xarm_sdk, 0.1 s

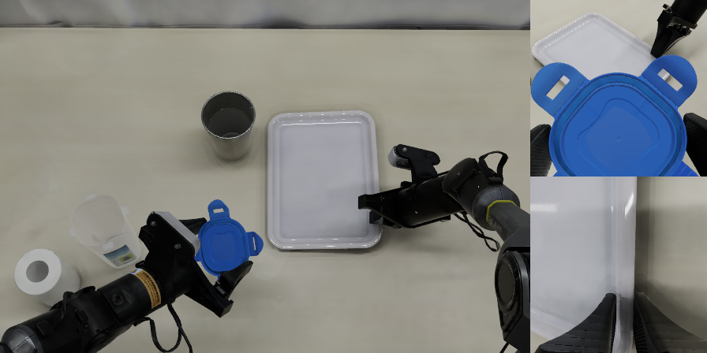R 337 -202 32, 9 42 -90, 2 -91 -42, 11. L 235 52 172, 57 -61 -55, -66 -74 13, 87. Camera 16 -19 994, 37 1 -93, 3 -100 0
right.set_servo_cartesian([336.5, -201.9, 32.3, -155.2, -4.9, -1.2])
right.set_gripper_position(97)
left.set_servo_cartesian([235.4, 52.0, 172.0, 167.3, -55.3, -31.5])
left.set_gripper_position(746)

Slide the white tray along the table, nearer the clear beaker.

right.set_servo_cartesian([303.3, -195.7, 35.0, -155.7, -5.9, -0.2])
right.set_gripper_position(0)
left.set_servo_cartesian([219.4, 42.6, 206.5, 152.9, -62.5, -20.7])
left.set_gripper_position(517)
